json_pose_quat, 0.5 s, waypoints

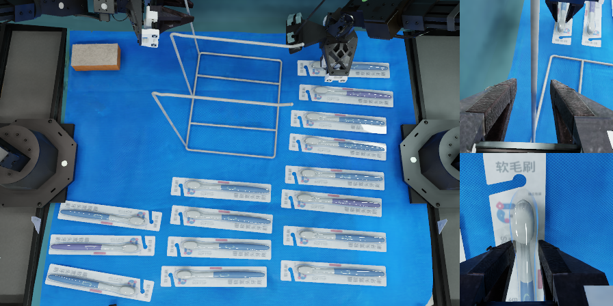R 245 -219 16, 2 -4 -100, 100 -4 2, 18. L 275 104 175, 8 -96 -25, -100 -8 0, 27. Camera -162 28 768, 24 -1 -97, 0 -100 1
{"right": {"position": [0.245, -0.219, 0.016], "rotation": [0.021, 0.720, 0.694, -0.007], "gripper": 0.018}, "left": {"position": [0.275, 0.104, 0.175], "rotation": [0.413, 0.581, -0.538, 0.449], "gripper": 0.027}}

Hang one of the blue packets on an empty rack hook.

{"right": {"position": [0.241, -0.215, 0.047], "rotation": [0.023, 0.723, 0.690, 0.010], "gripper": 0.004}, "left": {"position": [0.275, 0.104, 0.174], "rotation": [0.412, 0.580, -0.540, 0.449], "gripper": 0.018}}
